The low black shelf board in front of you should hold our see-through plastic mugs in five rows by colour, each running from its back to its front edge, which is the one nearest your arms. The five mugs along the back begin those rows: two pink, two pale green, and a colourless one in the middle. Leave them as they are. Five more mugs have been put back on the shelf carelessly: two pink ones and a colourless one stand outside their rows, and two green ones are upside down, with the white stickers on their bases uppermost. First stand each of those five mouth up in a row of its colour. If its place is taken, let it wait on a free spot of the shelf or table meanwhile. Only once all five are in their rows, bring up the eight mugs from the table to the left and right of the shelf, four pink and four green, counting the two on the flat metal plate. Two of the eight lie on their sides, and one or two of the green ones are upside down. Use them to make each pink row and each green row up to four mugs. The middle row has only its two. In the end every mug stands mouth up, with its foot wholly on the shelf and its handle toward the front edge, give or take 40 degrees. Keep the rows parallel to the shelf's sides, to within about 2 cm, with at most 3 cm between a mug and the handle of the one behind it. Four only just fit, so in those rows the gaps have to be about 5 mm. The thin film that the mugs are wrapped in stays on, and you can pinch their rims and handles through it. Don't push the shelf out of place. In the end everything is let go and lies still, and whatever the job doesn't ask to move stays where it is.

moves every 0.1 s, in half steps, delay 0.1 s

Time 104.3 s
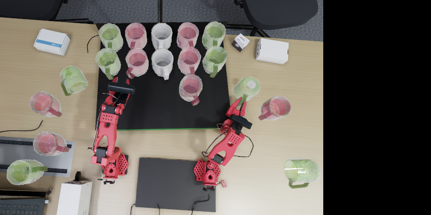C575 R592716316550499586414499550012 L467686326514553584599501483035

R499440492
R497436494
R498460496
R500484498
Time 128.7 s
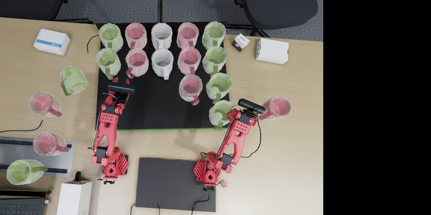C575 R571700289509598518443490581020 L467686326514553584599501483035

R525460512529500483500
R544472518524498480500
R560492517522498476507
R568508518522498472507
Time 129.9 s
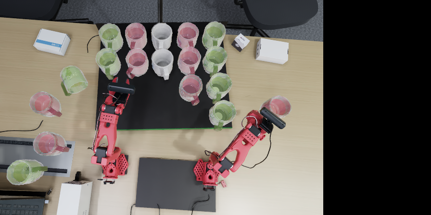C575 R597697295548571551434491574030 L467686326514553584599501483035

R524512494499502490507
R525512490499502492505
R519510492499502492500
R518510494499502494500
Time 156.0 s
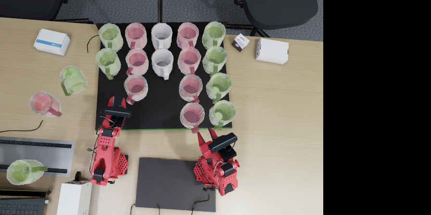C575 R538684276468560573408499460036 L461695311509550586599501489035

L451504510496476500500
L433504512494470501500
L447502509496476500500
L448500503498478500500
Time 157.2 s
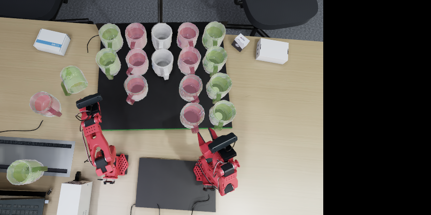C575 R538684276468560573408499460036 L427699312466559573591501541035

L444504481496476498500
L435506474496472498500
L444506475496476498500
L447504471496476498500
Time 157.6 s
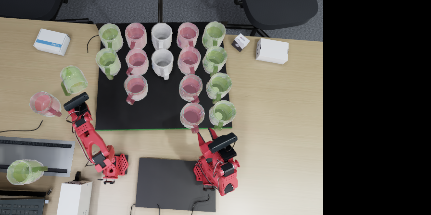C575 R538684276468560573408499460036 L415700308455562564582501557035

L445504467496474496500
L447504467496476496500
L470504479496488498500
L476502480496490498500
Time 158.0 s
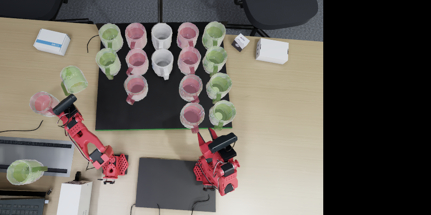C575 R538684276468560573408499460036 L405701303446563556572501569035

L476504478496488498500
L474502476498486498500
L480504482498490496500
L482502484498492498500
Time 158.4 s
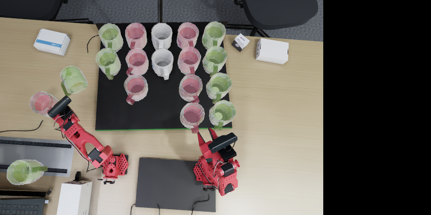C575 R538684276468560573408499460036 L400701299443564551567500575035

L485502485498494498500
L485502485498492498500
L487504485498494498500
L487504485496494498500
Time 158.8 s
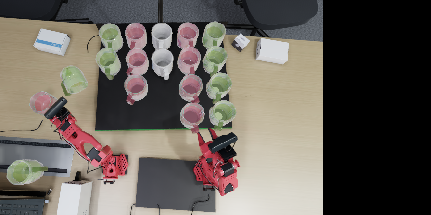C575 R538684276468560573408499460036 L398701297441565548563500577035

L491504489496496498500
L493500493
L497502494
L497502494
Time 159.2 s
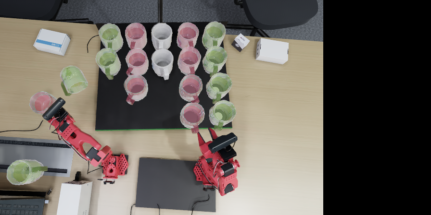C575 R538684276468560573408499460036 L396702296440565546562500579035

L497502494
L497502494
hold
hold
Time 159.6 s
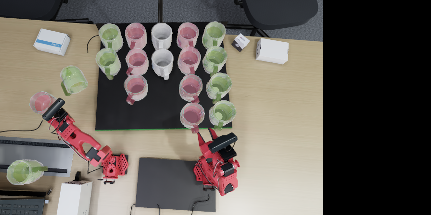C575 R538684276468560573408499460036 L396702296440566546561501579035

hold
hold
L492514505
L485528511502498498500
L481532516
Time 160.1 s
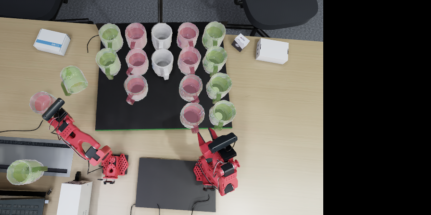C575 R538684276468560573408499460036 L395704296441567545561501579035

L479526516
L479526516
L477526516
L487514511
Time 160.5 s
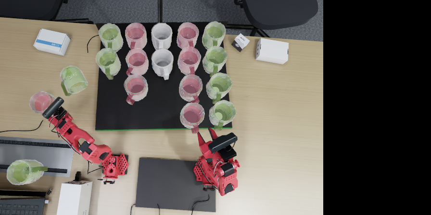C575 R538684276468560573408499460036 L391711299441568544561501579035

L496500504
L491494495502498504465
L487494489502494504465
L491496491502496502476
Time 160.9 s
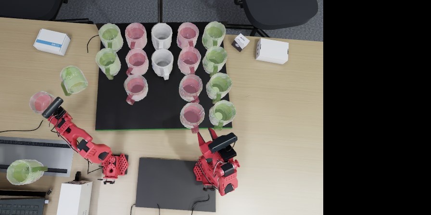C575 R538684276468560573408499460036 L390713299441568544560501580018

L496496498502498502488
L500472498502498502488
L502446498502500504488
L502432498504500504490
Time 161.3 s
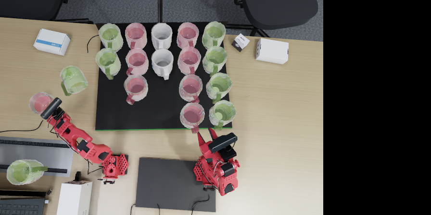C575 R538684276468560573408499460036 L390712298442570541559501581012

L498422500507500507490
L496442502509500509490
L496468504507500509490
L496484502505500506490
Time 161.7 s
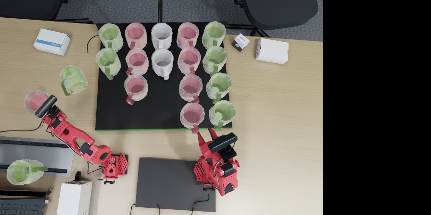C575 R538684276468560573408499460036 L390703297442570542559501581012

L496484502505498506490
L496482502507500505490
L496484502505500506490
L498486502505500506490
L498490502
L498494502
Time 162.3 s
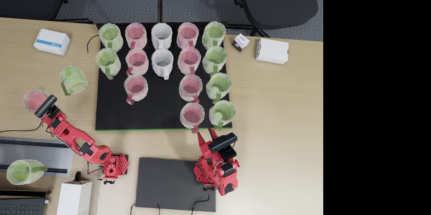C575 R538684276468560573408499460036 L390702297441569542559501581012

hold
hold
L528464518502512502490
L557432535500524502490
L574416544502530504490
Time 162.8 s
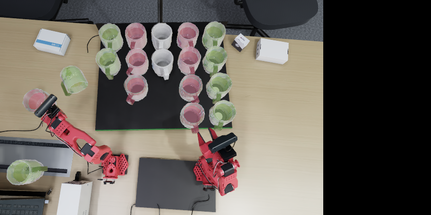C575 R538684276468560573408499460036 L393697299442568545562501578012

L576426537502530502490
L573456526500526500490
L572472522502526500490
L568486516500524498490
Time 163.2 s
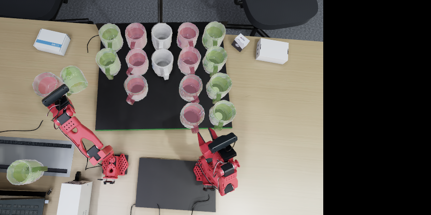C575 R538684276468560573408499460036 L408683306451565558577501564012

L569496510496526498490
L573496505498528498490
L567496504498524498490
L566498500498526498490
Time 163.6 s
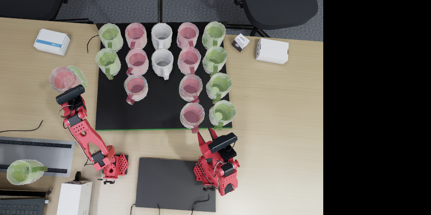C575 R538684276468560573408499460036 L422680308462564567587501548012

L570498494498528498490
L560498495498524498490
L559498489496524498490
L567498482496528498490
